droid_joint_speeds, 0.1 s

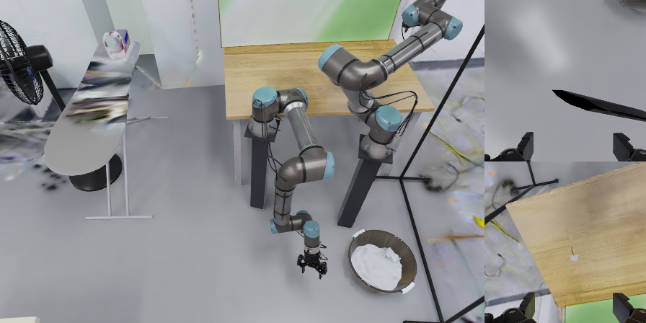R joints 45 -127 110 -96 -70 -42, 377 -346 1148, 51 -1 -86, -2 100 -3, 87. L joints 294 1 84 -198 -89 40, -539 -107 279, -35 -19 -92, -22 -94 27, 88. Camera -1302 52 2027, 62 17 -77, 25 -97 0

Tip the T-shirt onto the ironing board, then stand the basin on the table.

[0.00, 0.00, 0.00, 0.00, 0.00, 0.00, 0.00, 0.39, 0.28, -0.17, -0.34, 0.04, 0.23, 0.00]
